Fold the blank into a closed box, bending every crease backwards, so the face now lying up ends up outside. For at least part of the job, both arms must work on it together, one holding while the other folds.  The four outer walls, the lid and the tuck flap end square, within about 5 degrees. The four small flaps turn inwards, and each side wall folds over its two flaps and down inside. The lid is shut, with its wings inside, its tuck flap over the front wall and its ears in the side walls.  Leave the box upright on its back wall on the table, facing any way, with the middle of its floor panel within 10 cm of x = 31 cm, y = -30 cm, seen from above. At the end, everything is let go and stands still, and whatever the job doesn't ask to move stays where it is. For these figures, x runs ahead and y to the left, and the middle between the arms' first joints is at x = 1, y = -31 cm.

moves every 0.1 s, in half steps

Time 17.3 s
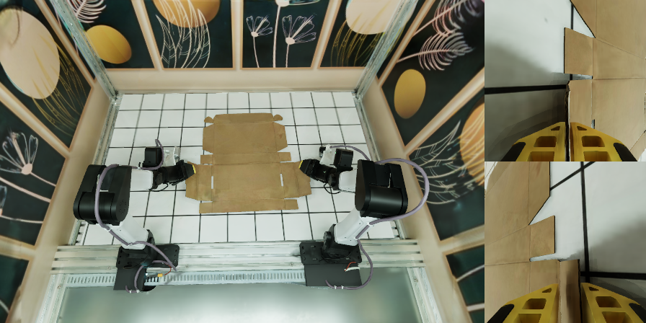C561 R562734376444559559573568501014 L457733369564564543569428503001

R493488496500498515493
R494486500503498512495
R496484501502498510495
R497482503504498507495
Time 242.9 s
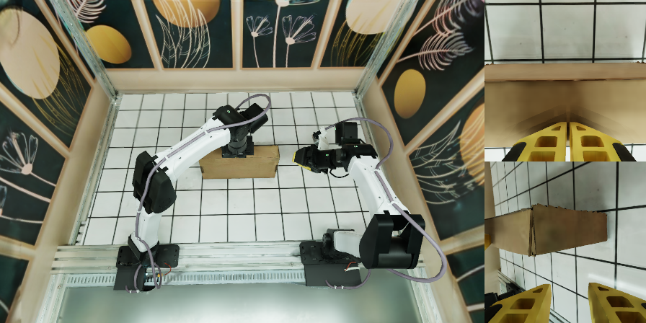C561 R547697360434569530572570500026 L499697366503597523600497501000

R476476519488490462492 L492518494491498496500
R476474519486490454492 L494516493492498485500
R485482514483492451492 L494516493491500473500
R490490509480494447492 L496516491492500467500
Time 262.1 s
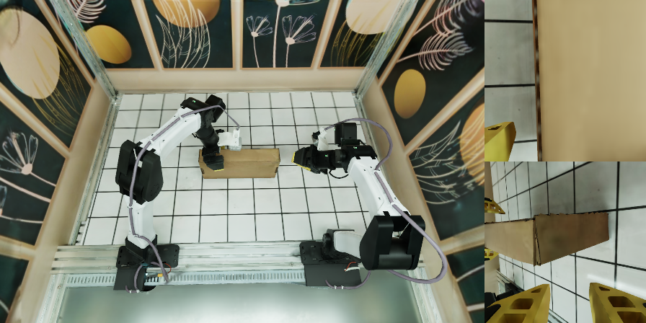C561 R547698360433567531571570501029 L485708368532594488501487401077

L503474487499496494500
L503474487499496494500
L503484487500496500500
L503492487501498506500
L501498489502498510500
L502506491503498514500
L500512494504498517500
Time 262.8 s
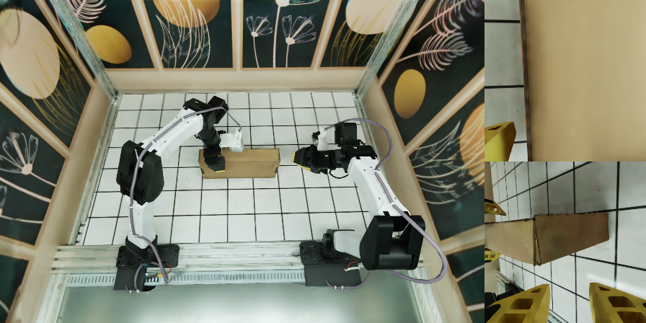C561 R547698360433567531571570501029 L486708367529595488501488401077

L497516497504498517500
L496516499504498515500
L496520501502498516500
L496526501503498518500
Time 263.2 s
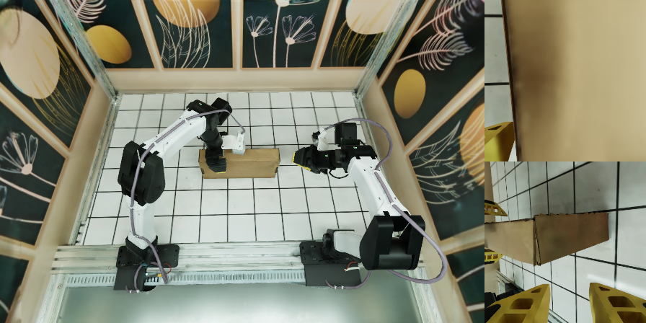C561 R547698360433567531571570501029 L486709367524597490501490400077

L498526500500498516500
L498520500502498514494
L497514503501496510494
L497508505502496508500
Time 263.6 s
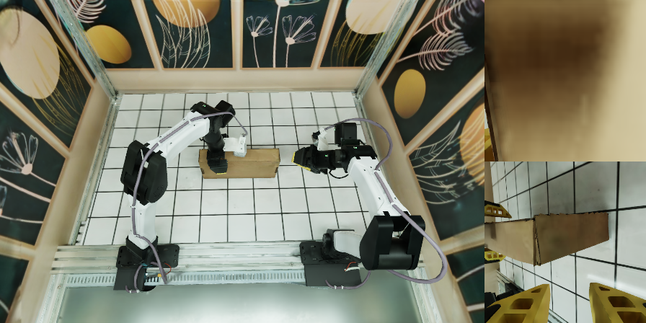C561 R547698360433567531571570501029 L486712366519598491501490400072

L499508502501496506500
L499508502
L500506502
L500506502499498502492
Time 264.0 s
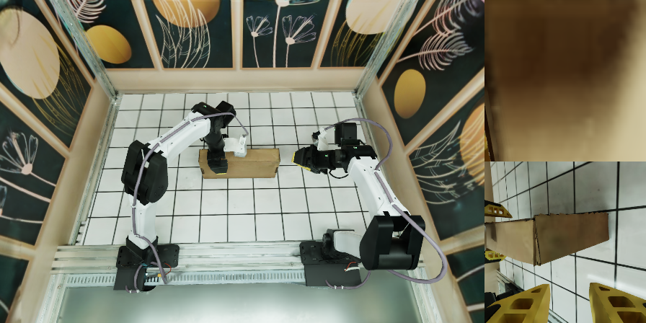C561 R547698360433567531571570501029 L486712367517598491502490400070

L500504502500500502492
hold
L502494501
L502494501
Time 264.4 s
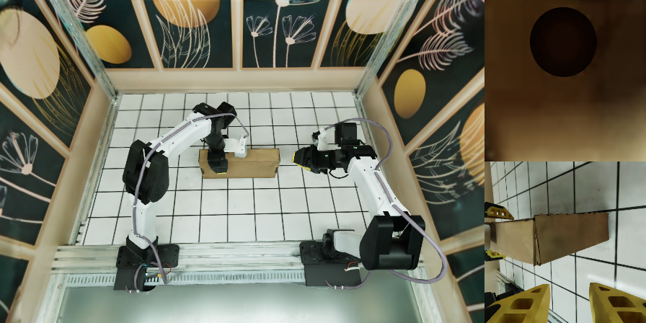C561 R547698360433567531571570501029 L486713366516598491502490401064

L502494501
L500494502
L501494504
L501494504501500498494
L501494504501500498494
L500496502500500498494
hold
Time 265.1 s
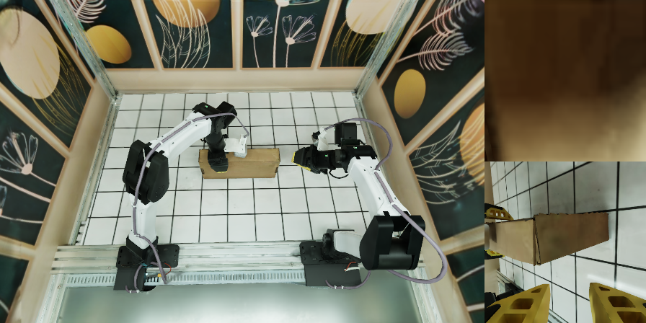C561 R547698360433567531571570501029 L486713367517598491502491400057

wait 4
L501502498
L502502500
hold
hold
L500502500498500500494
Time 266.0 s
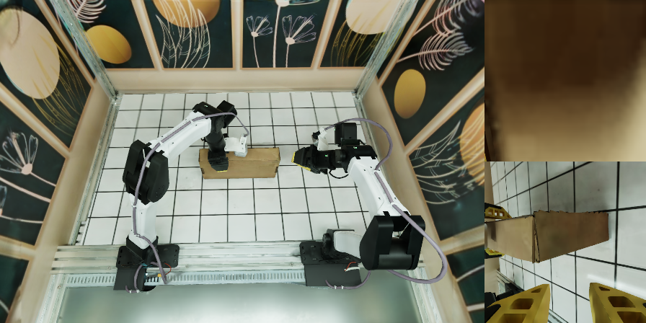C561 R547698360433567531571570501029 L486712367517598492502491400055

L500504500498500500494
L500506500498500500495
L498508499
L498508499
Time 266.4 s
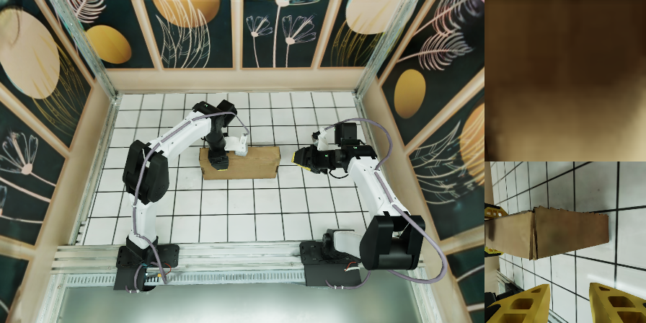C561 R547698360433567531571570501029 L487712368518598493502492400052

L500508498
L498508499
L498508499
L497508497
L497508497
L499508496
L499508496
L500508498
L499508496
L499508496
L497508497
L498508499
L500508498
L500510498
L498510499498500500495
L498512499498500500505
L498512499
L498514499
L498512499
L498514499
L498514499
L498514499
L498514499
L498514499
L498514499
L498514499
L498514499
L498512499
L498514499
L498514499
L498514499
L500512498498502500508
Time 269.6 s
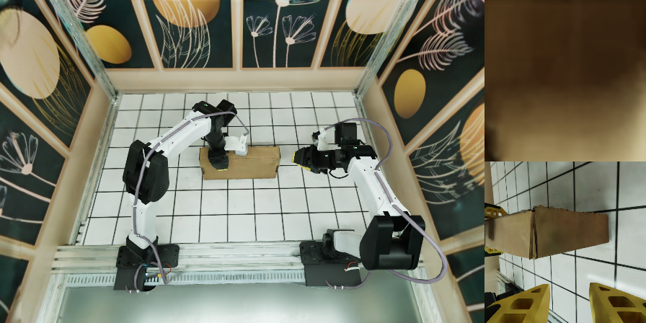C561 R547698360433567531571570501029 L487712368518598492503492400052

L499510496
L499508496499502502514
L499506494
L499498494500502500496
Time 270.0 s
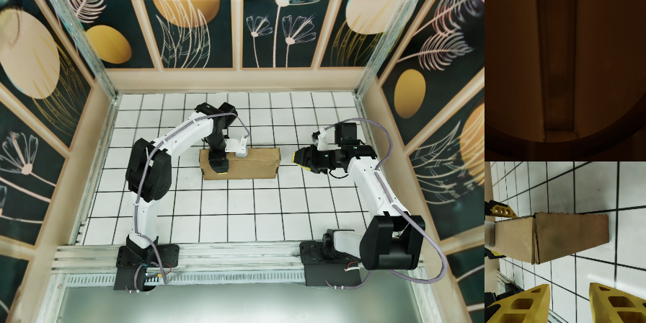C561 R547698360433567531571570501029 L486715367516598489503488401062

L500480498505500497491
L500478500506500499500
L500478498506500499500
L500478498506500499505
